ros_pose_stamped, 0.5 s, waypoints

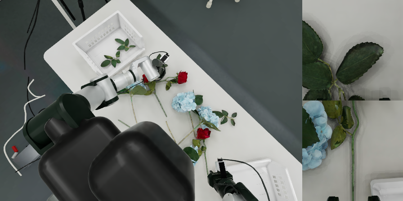R 245 -363 139, 19 24 -95, 80 -60 1, 27. L 457 265 33, 40 3 -91, 10 -100 1, 48. Camera 153 20 1056, 13 13 -98, 72 -69 0
right_pose: {position: {x: 0.2449, y: -0.3630, z: 0.1391}, orientation: {x: -0.883, y: -0.443, z: -0.140, w: 0.067}}
right_gripper: {position: 0.0270}
left_pose: {position: {x: 0.4573, y: 0.2646, z: 0.0332}, orientation: {x: -0.977, y: -0.048, z: -0.207, w: 0.007}}
left_gripper: {position: 0.0475}

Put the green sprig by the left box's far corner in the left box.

right_pose: {position: {x: 0.2447, y: -0.3628, z: 0.1392}, orientation: {x: -0.883, y: -0.444, z: -0.140, w: 0.067}}
right_gripper: {position: 0.0257}
left_pose: {position: {x: 0.4617, y: 0.2653, z: 0.0223}, orientation: {x: -0.977, y: -0.049, z: -0.206, w: 0.006}}
left_gripper: {position: 0.0462}
